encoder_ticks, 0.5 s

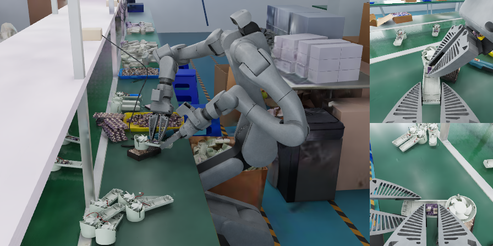R joints -19 -58 -57 -142 106 -71 -34, 208 8 108, 21 47 -86, 91 -42 -1, 26. L joints 112 26 22 -168 -23 69 26, 169 33 88, 69 -33 -65, -43 -90 0, 45. Base. Camera 257 1778 822, -9 -93 -34, -100 10 0
1836,1391,1394,437,3259,1244,1662,26,3321,2346,2299,132,1791,2835,2339,45,0,0,2048

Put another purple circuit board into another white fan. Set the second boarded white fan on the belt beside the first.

1862,1370,1339,430,3213,1282,1694,0,3321,2346,2299,132,1791,2835,2339,0,0,0,2048
